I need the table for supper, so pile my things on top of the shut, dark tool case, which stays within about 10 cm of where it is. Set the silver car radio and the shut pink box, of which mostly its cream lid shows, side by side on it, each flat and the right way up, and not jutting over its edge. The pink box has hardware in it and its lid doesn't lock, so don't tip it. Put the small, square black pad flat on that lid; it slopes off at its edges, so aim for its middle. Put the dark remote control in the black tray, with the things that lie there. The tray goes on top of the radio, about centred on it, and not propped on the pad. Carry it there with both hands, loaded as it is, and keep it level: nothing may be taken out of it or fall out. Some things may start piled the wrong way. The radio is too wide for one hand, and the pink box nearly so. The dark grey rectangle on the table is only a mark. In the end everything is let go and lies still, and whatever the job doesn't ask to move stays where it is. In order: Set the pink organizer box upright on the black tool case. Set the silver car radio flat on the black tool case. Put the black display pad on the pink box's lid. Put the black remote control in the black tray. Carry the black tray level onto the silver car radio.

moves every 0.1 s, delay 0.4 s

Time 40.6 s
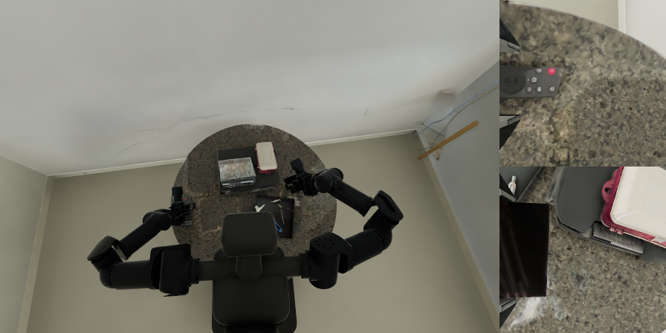C568 R558813353486594532592500540087e619731286 L412837326496591541599500511063e377736247

R477495527500505500490
R476496528501504500490
R476498527500504501490
R476500526500505501490
R477500526500505500490
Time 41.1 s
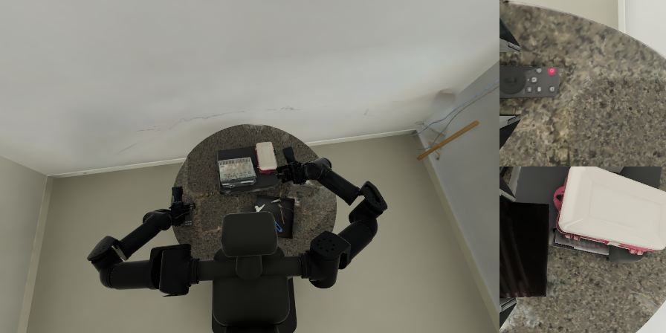C568 R548810366490594534595499531087e608736297 L412837326496591541599500511063e377736247

R476500525500504500490
R476500526500504500490
R476500527500505500490
R478499526501505500490
R486499516
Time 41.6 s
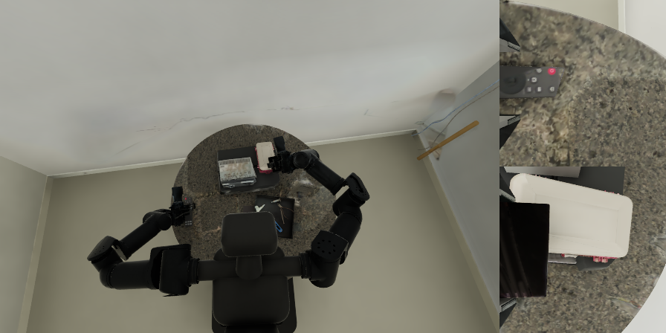C568 R536809380492594534597500523087e594738307 L412837326496591541599500511063e377736247

R489503512500502500490
R490507513
R488506513500502500490
R491504510
R495506505
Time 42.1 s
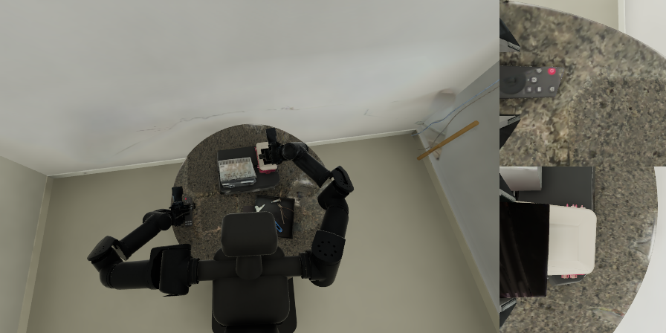C568 R528809390494593535599500516087e581737314 L412837326496591541599500511063e377736247

R498508502
R499509500
R499509500
R499510499
R499510499
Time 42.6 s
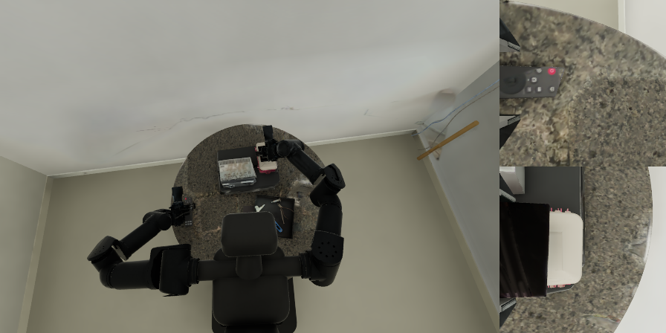C568 R524812394494593535599500515087e575736316 L412837326496591541599500511063e377736247

R499508498
R500505498500501499514
R500504499500501499514
R499503498500500500511
R499502499
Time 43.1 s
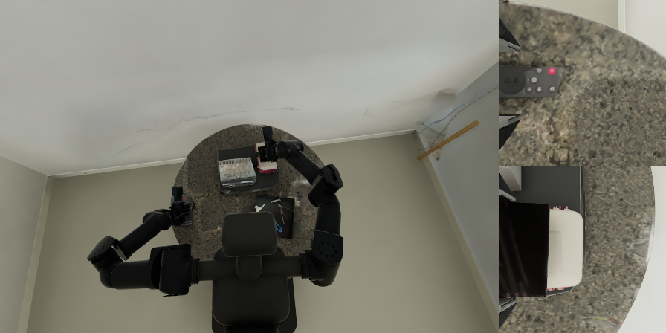C568 R524815394494593536599500515087e573737316 L412837326496591541599500511063e377736247

R500503499
R500502499
hold
hold
hold
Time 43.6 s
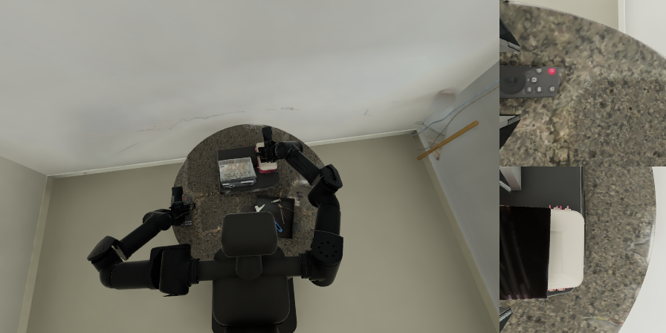C568 R524816394495593536599500514100e573737316 L412837326496591541599500511063e378736247

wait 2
L499510499500501500500
L498521499500502500500
L499523498
L500519499
L500509500500500500470
L500503500500500500470
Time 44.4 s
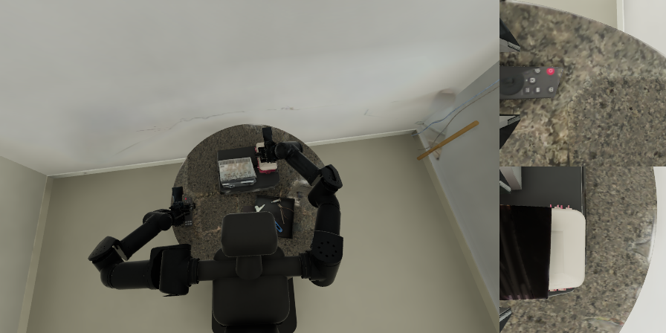C568 R524816394495593536599500514100e573737316 L412841326497591541600500509063e378738247

L500500501500500500480
L500500500500500500494
L500500500500500500494
L500500500500500500494
L500493500500500500488
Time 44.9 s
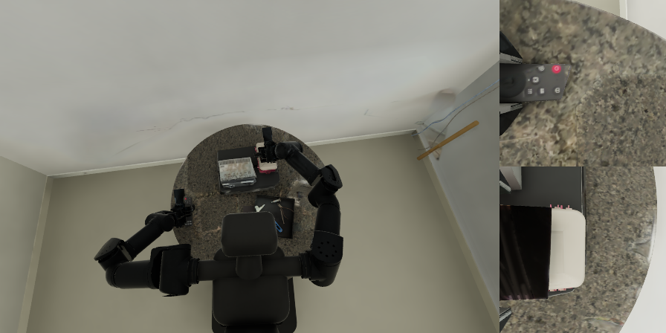C568 R524816394495593536599500514100e573737316 L412845326497591541600500509040e380741247

L500486500
L499481501
L499480500
L499488500
L499496500
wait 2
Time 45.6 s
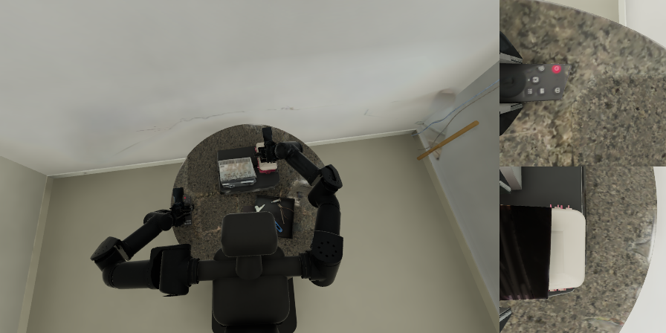C568 R524816394495593536599500514100e573737316 L412839326497591541600499509040e378738247

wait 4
R500487500 L500488500
R500473500 L500477500
R504468494 L502465501
R508470487501501501500 L505459500
R512489477500502502500 L514465501501502500490
R513504472500502502500 L522475500501503500490
